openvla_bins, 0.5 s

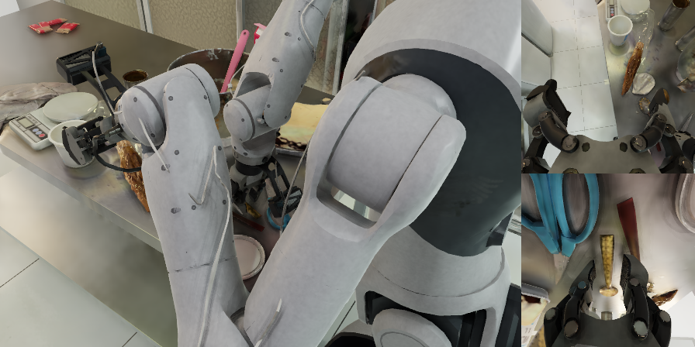R -33 61 953, -10 68 72, -77 41 -49, 37. L -257 -70 743, -61 6 79, 69 -47 56, 121. Camera 677, 0 -76 -65

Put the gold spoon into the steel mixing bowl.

128 128 128 128 128 128 0 128 128 128 128 128 128 255
